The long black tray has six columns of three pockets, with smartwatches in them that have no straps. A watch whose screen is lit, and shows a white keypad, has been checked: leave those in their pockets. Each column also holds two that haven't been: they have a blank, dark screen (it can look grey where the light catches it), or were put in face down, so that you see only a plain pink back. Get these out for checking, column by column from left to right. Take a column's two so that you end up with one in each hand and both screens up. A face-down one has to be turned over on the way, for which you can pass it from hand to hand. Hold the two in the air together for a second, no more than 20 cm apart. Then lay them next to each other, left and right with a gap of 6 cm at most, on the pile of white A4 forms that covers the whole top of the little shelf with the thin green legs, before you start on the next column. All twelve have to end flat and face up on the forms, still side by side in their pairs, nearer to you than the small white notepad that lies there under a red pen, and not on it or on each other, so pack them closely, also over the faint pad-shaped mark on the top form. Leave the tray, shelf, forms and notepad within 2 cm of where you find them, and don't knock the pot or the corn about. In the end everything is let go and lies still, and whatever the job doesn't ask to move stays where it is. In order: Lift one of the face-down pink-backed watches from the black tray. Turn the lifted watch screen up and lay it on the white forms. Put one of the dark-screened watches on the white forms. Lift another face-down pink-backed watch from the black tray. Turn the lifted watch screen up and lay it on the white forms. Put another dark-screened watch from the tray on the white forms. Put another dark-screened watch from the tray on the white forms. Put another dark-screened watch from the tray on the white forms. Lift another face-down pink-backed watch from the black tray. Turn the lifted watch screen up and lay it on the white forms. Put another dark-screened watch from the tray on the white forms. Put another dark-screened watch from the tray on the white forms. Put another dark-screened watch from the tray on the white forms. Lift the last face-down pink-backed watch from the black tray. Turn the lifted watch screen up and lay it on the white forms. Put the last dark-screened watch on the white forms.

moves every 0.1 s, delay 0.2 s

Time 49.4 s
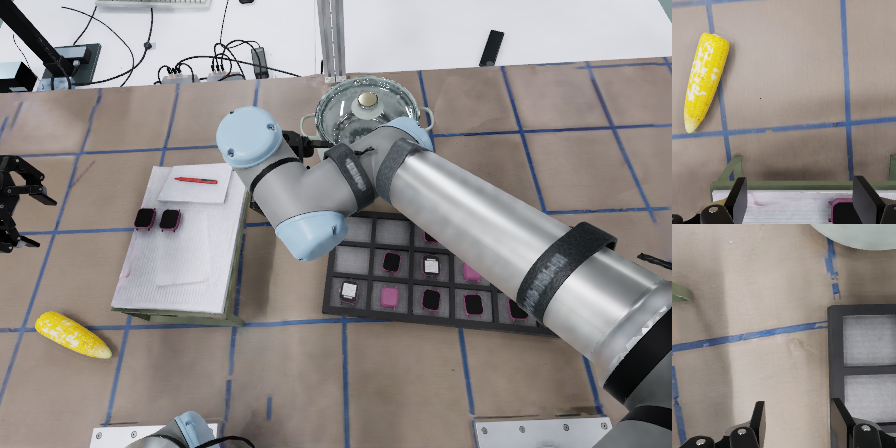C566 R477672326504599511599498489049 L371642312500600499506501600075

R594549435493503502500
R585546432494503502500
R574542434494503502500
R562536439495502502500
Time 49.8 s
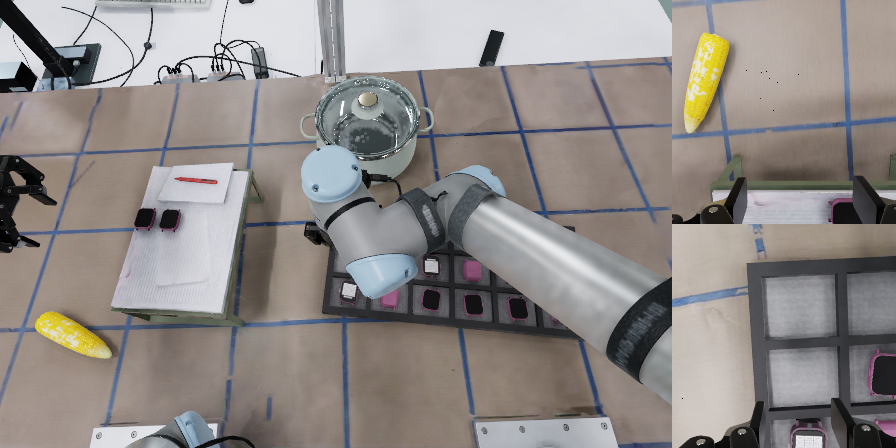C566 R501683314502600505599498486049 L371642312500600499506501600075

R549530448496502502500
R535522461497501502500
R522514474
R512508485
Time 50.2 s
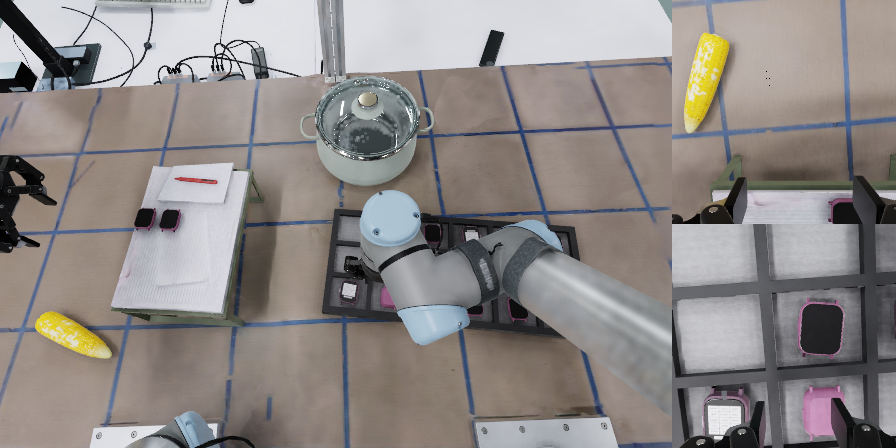C566 R516692299501600501599499484049 L371642312500600499506501600075

R506504492
R503502496
R502501498
hold
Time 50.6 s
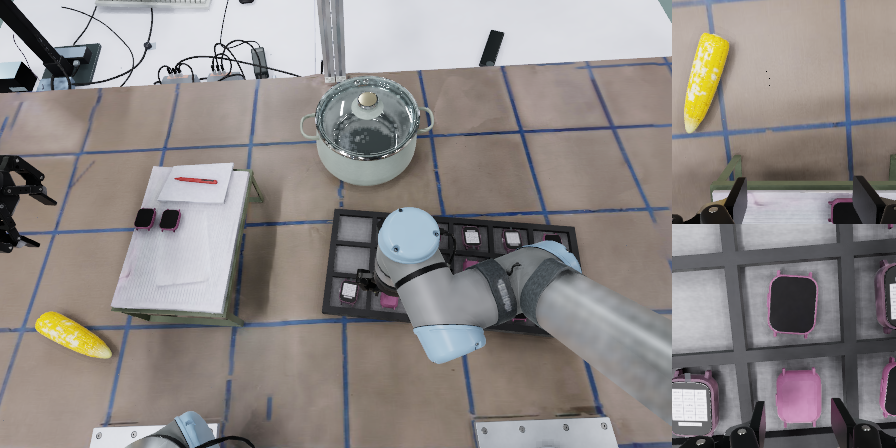C566 R520695295500600500599500484049 L371642312500600499506501600075

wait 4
L502501499500501499500
L509506498498504496500
L519513495495509491500
L532521491491514484500
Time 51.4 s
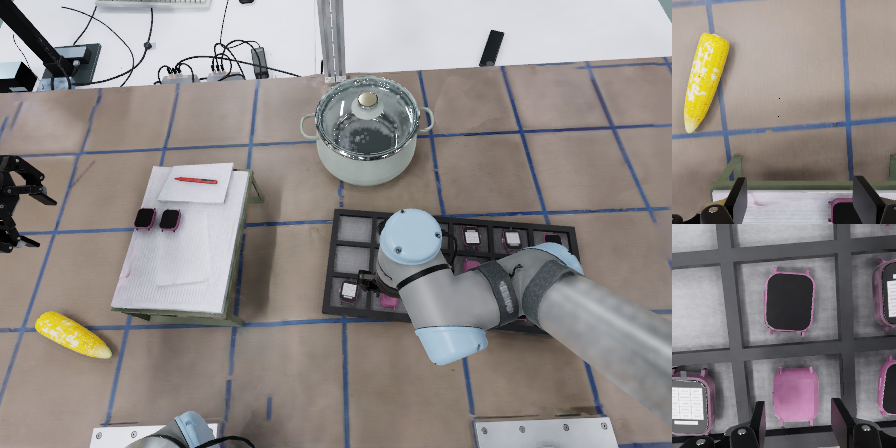C566 R521695294500600500599500484049 L371642312501600499506500600075

L545527487487520477500
L558529483485525470500
L570528479484528463500
L579524476484530456500
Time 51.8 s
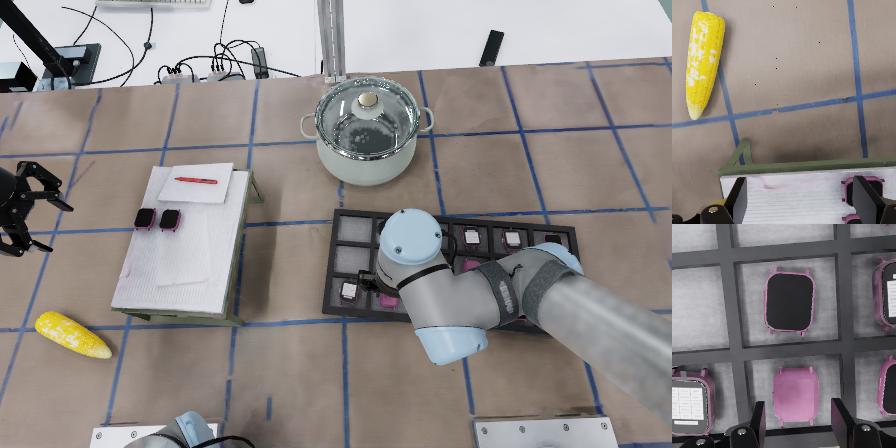C566 R521695294500600500599500484049 L377646310511599493517505598075

L586516474484529450500
L589506474485527445500
L590494476487524442500
L588482480489519440500
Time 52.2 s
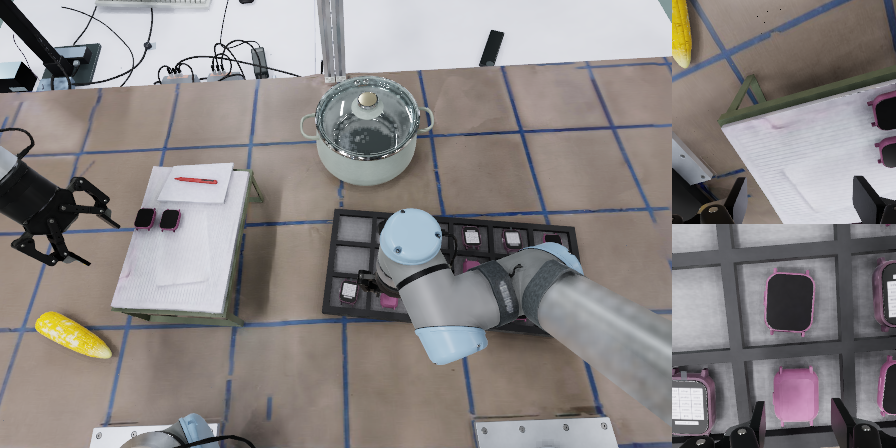C566 R521695294500600500599500484049 L395652305540588474543508590075

L583472487491514439500
L576465495492508440500
L567460504493502443500
L558458513493497447500
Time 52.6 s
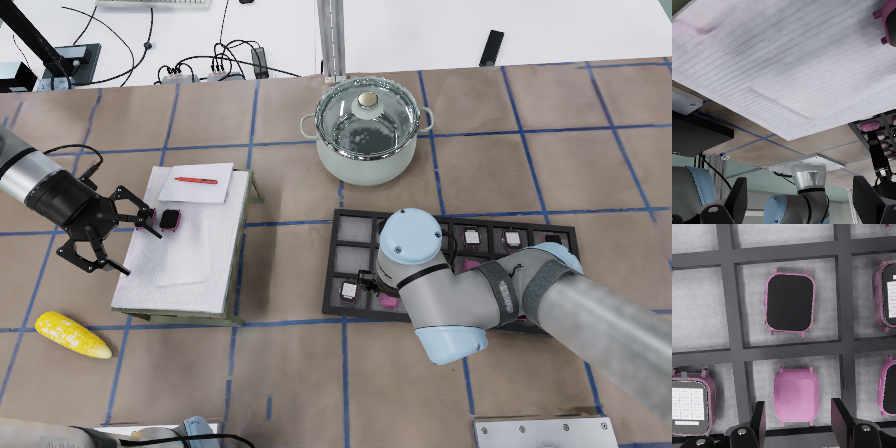C566 R521695294500600500599500484049 L416649299570557456558491581075

L549459521493493452500
L541462526493490459500
L533467529494488465500
L525473529494488472500
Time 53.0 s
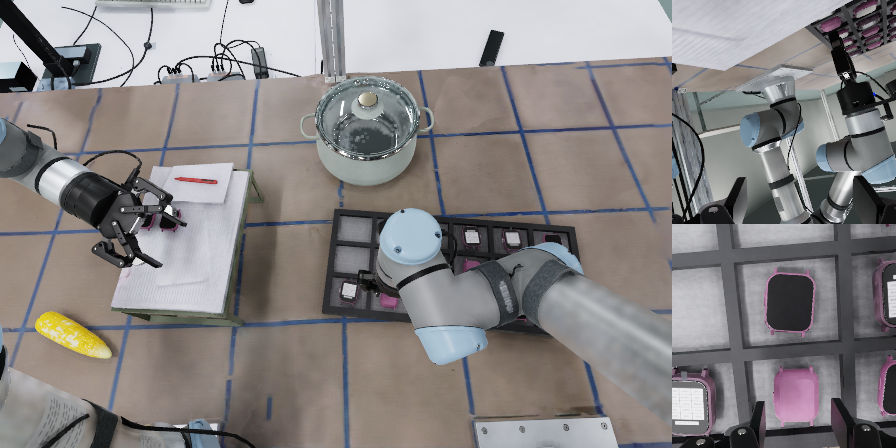C566 R521695294500600500599500484049 L431639301587518454549470582075

L519480526495489478500
L513486520496492485500
L508492513498495490500
L505496508499497495500
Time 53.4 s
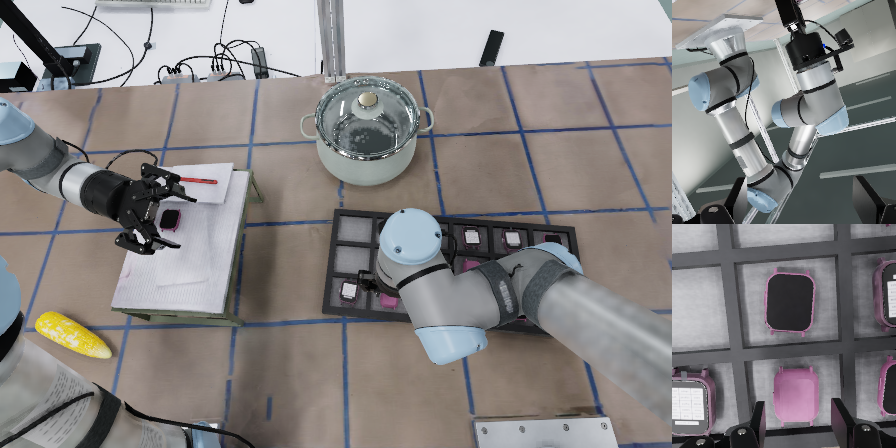C566 R521695294500600500599500484049 L438632308592493462533463587075

L502498504499498497500
L501500502
hold
hold
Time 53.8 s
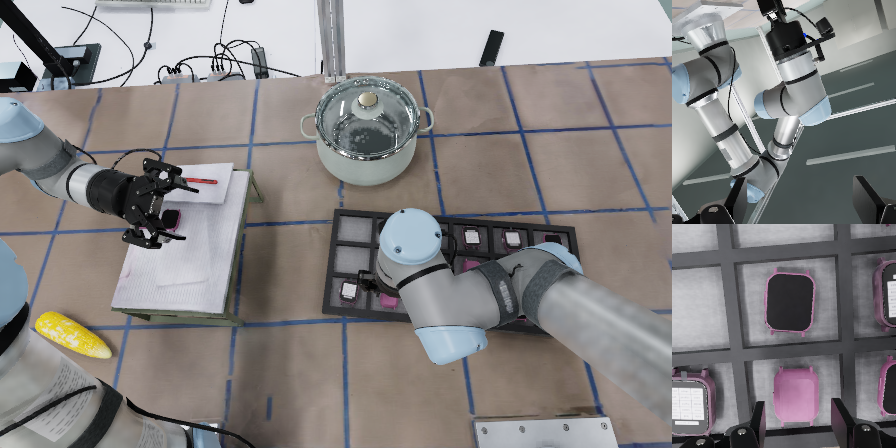C566 R521695294500600500599500484049 L439631310593487466527463589075

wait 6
R500504500
R500508501
R500513501
R500517501
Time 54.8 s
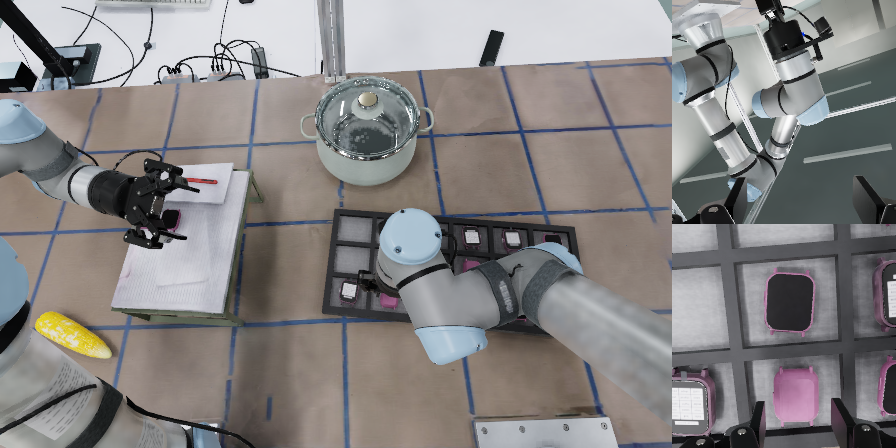C566 R521695294500600500599500484049 L439631311593486466526463589075

R500518501
R500519500
R500515500
R500511500
